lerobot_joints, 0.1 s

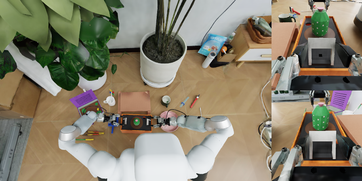R joints -8 44 -89 76 52 46 -23, 335 -40 187, 9 96 -28, 100 -10 0, 56. L joints 9 -38 77 -59 -61 -46 61, 354 168 189, -9 -93 -35, -100 9 0, 56. Camera 44 59 1506, 41 0 -91, -5 -100 -2
{"right_j1.pos": -7.6, "right_j2.pos": 44.0, "right_j3.pos": -89.1, "right_j4.pos": 75.8, "right_j5.pos": 51.6, "right_j6.pos": 45.5, "right_j7.pos": -22.9, "right_grip.pos": 56, "left_j1.pos": 8.7, "left_j2.pos": -38.0, "left_j3.pos": 77.1, "left_j4.pos": -59.5, "left_j5.pos": -61.2, "left_j6.pos": -46.2, "left_j7.pos": 61.2, "left_grip.pos": 56}

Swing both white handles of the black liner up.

{"right_j1.pos": -7.7, "right_j2.pos": 44.0, "right_j3.pos": -89.1, "right_j4.pos": 75.7, "right_j5.pos": 51.7, "right_j6.pos": 45.7, "right_j7.pos": -22.9, "right_grip.pos": 70, "left_j1.pos": 8.6, "left_j2.pos": -38.1, "left_j3.pos": 77.1, "left_j4.pos": -59.4, "left_j5.pos": -61.2, "left_j6.pos": -46.2, "left_j7.pos": 61.6, "left_grip.pos": 70}
